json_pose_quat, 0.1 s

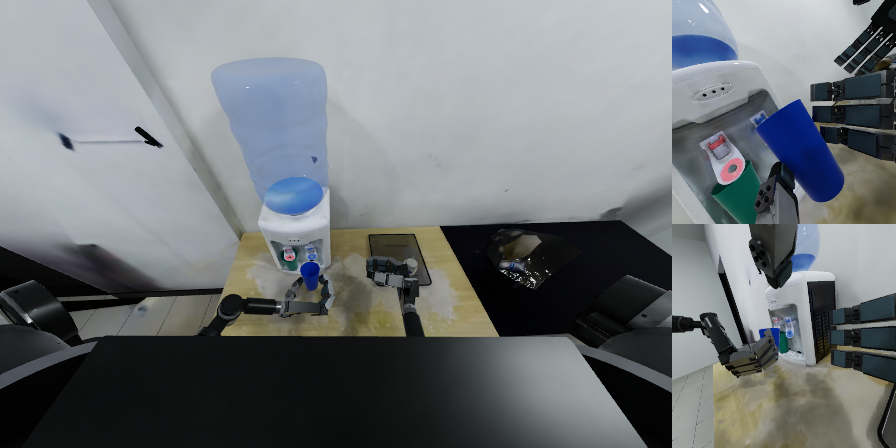R 361 -128 263, 14 99 -7, -56 13 82, 86, tips -110 -52 139, -140 -150 139, -114 -168 138, -89 -187 129. L 386 107 143, 99 3 11, 1 -99 16, 49, tips -112 58 136, -125 132 133, -91 140 131, -63 153 126. Base. Camera 40 1 891, 66 0 -75, 0 -100 1
{"right": {"position": [0.361, -0.128, 0.263], "rotation": [0.251, -0.172, 0.709, 0.636], "gripper": 0.086, "thumb": [-0.110, -0.052, 0.139], "index": [-0.140, -0.150, 0.139], "middle": [-0.114, -0.168, 0.138], "ring": [-0.089, -0.187, 0.129]}, "left": {"position": [0.386, 0.107, 0.143], "rotation": [0.050, 0.665, 0.062, 0.742], "gripper": 0.049, "thumb": [-0.112, 0.058, 0.136], "index": [-0.125, 0.132, 0.133], "middle": [-0.091, 0.140, 0.131], "ring": [-0.063, 0.153, 0.126]}, "base": [0.000, 0.000, 0.000]}

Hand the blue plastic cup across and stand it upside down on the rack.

{"right": {"thumb": [-0.109, -0.052, 0.139]}, "left": {"position": [0.388, 0.101, 0.148], "rotation": [0.054, 0.667, 0.083, 0.738], "gripper": 0.048, "thumb": [-0.113, 0.057, 0.136], "ring": [-0.063, 0.154, 0.126]}, "base": [0.000, 0.000, -0.001]}
